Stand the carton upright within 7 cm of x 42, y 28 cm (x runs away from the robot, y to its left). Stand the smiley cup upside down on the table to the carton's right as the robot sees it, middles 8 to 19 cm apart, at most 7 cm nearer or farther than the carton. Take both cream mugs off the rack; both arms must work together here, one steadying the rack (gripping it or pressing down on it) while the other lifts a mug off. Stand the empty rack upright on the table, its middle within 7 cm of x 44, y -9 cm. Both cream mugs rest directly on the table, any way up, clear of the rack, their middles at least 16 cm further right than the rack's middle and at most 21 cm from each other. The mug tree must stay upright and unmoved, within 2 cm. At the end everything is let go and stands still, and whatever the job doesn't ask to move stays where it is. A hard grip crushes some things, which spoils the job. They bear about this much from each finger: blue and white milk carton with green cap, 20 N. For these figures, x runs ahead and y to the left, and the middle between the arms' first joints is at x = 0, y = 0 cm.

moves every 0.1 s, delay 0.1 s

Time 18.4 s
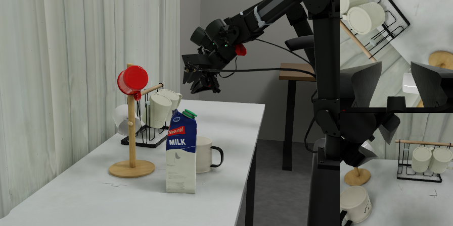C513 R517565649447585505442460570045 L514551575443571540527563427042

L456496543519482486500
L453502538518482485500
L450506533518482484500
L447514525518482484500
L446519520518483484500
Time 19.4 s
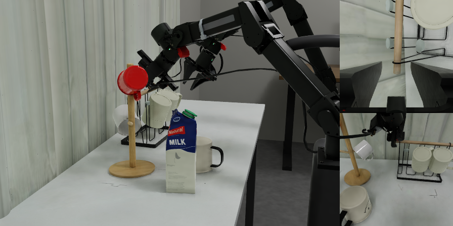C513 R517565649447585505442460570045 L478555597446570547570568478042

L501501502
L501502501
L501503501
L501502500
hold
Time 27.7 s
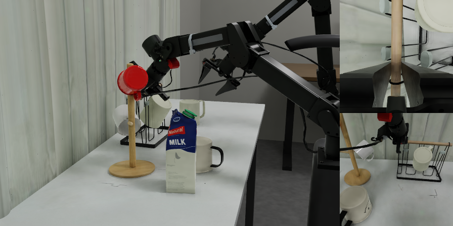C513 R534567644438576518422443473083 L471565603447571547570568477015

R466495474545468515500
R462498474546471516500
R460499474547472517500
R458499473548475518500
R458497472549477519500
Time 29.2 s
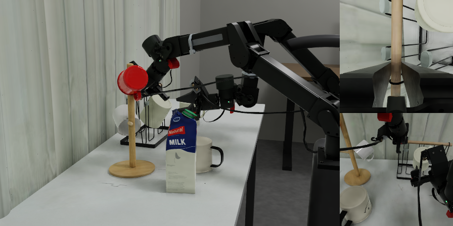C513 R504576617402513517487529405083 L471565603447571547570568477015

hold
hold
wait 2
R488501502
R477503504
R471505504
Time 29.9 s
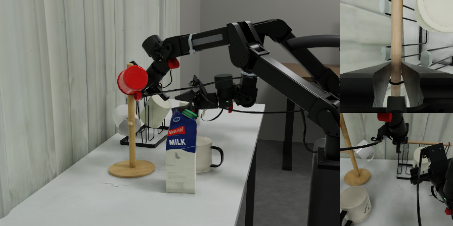C513 R502575617402511518486529405083 L471565603447571547570568477015

R472508504
R477507502
R483507502
R486506501
R486505501
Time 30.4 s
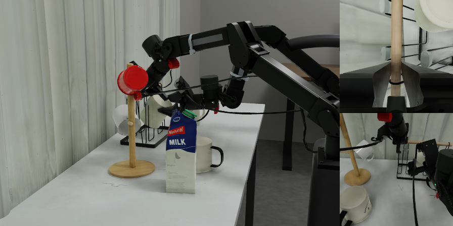C513 R491576620402511519485529406083 L471565603447571547570568477015

R491504500
R496504499
R499503499500499499460
R499503499500499499460
R499502499500499499460
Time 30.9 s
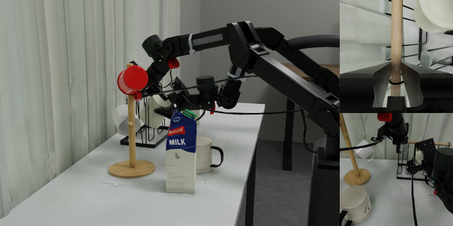C513 R488577620402511518486529405082 L471565603447571547570568477015

R500503498500499499460
R500503499500499499460
R500502499
R500502499
R503497498498504501490
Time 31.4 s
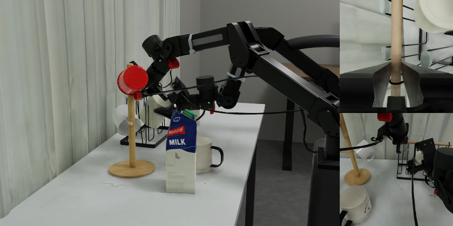C513 R488577620402512518486529405082 L471565603447571547570568477015

R507491496495508503490
R514478491495507503490
R519468486496504502490
R521462484498501502490
R521462483
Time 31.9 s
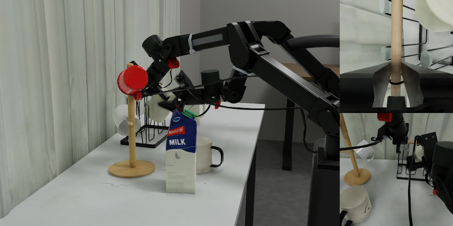C513 R493569618404511525479526406082 L471565603447571547570568477015

R521462483
R520462483
R512475488
R505487498
R502497503
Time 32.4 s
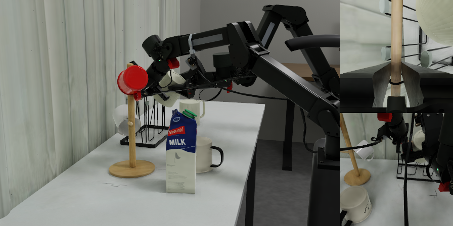C513 R501555610403511522481526405082 L471565603447571547570568477015

R501496503499502502490
R501494503499502502490
R500493503499502502490
R500493502499502502490
R500496501
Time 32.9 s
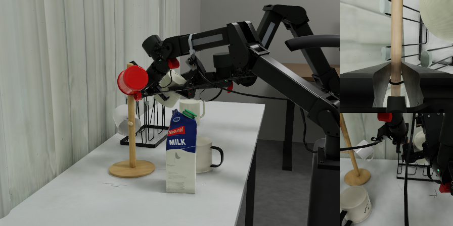C513 R501555611403511524480526405082 L471565603447571547570568477015

R500497501
R500497500
R500498500
hold
hold
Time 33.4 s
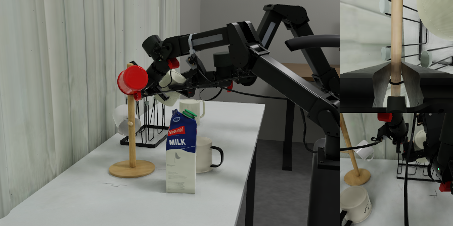C513 R501554611404510525479525406082 L471565603447571547570568477015

hold
R518504516498502495490
R537508532495504490490
R548511542494506486490
R549514541493505485490
R549517539493504484490 L502486499
R549518538493504484490 L505473498
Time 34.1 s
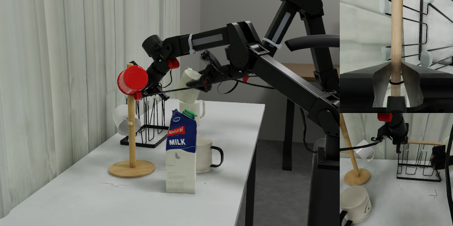C513 R520556628409527532474522406082 L471565603447571546570567477015

R547524538492505484490 L520470493500501501490
R545530538491505485490 L532469490502503502490
R541539536488506485490 L543472490503505504490
R537543534487506486490 L546477492505506504490
R533546532487506487490 L547479492506506505490
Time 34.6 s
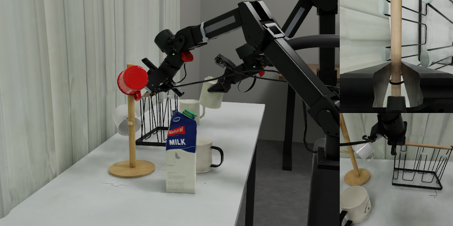C513 R540567649422551536466515407082 L486562595451576543573563472014

R531549531487506488490 L546479492506506505490
R520544518491503492490 L545482492506506504490
R509538506495500496490 L544485492506506504490
R500524498 L526496498506504504490
R499515498 L509506504506502504490
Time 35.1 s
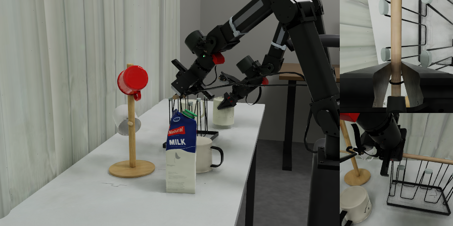C513 R550588659433566534460507408082 L509562588454575548570564468014

R499507498500499501514 L499507506505501504490
R499503498 L498506504502501502490
R500501498 L499502502501500502529
R501502498 L499502501500500501529
R502503498 L500502500499500500523
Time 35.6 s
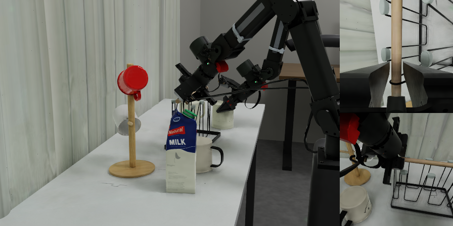C513 R550589659432565534460507408083 L510565589452570553568568471028

R502503498 L501501499498501500505
R502503498
R502502498
R502502498 L501500498
hold
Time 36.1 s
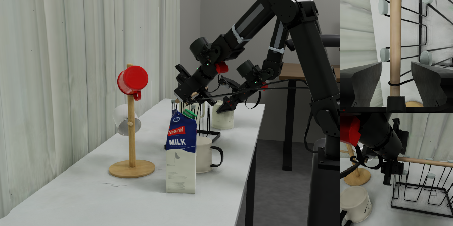C513 R550590659432565534461506408083 L510565589453570553568567471042

hold
hold
hold
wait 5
R512488494 L510486490
R525475488 L520472479
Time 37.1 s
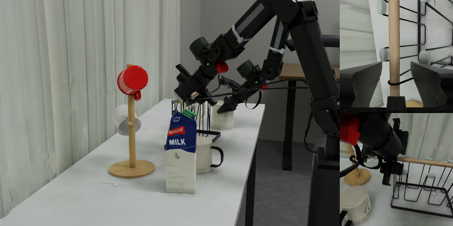C513 R551590658432566533461506408083 L510565589453571552567567469042

R529466488 L523464472
R529465491 L522467470
R526463495 L519470466
R522461499 L516469464
R520459501 L515469464
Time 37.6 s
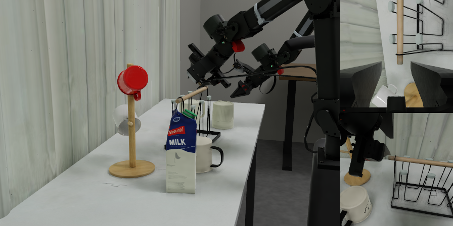C513 R563572655431564534461506408083 L519546575451569553566569471042

R519457502 L517470465
R513474500 L512484479
R506492498 L506498492
R502501498 L503505500
R499498500 L501503500
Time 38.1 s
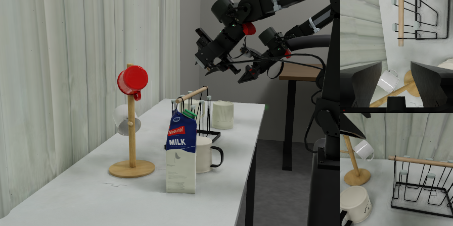C513 R569560655432566533461506408083 L523536565452570552567568470042

R499497501 L501502500
R499497501 L501502501
R499497500 L501502501
R499497500
R499498501
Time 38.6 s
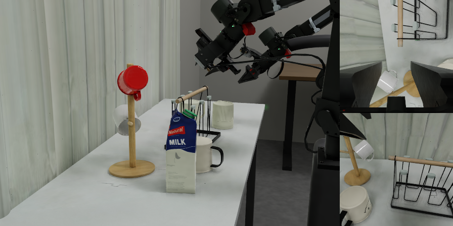C513 R569560655432566533461506408083 L523537565452570553567568470042

hold
hold
hold
hold
hold
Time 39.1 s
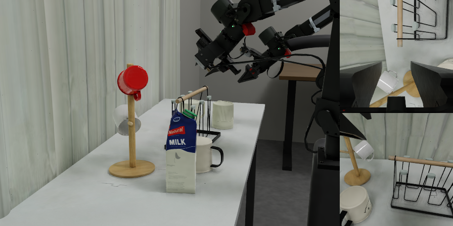C513 R569559655432565533461506408083 L523537565452571553567568470042

hold
hold
hold
hold
hold
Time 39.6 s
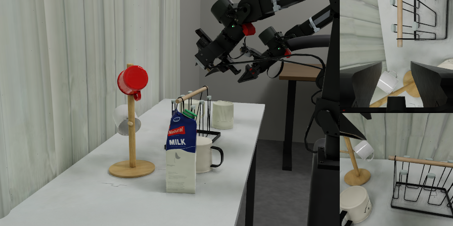C513 R569559655432565533461506408083 L524537565453571553567568470042

hold
hold
hold
hold
hold
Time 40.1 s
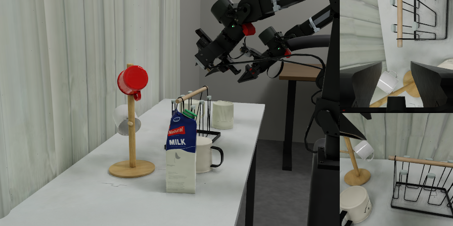C513 R568559655432565533461506408083 L524537565453571553567568470042

done
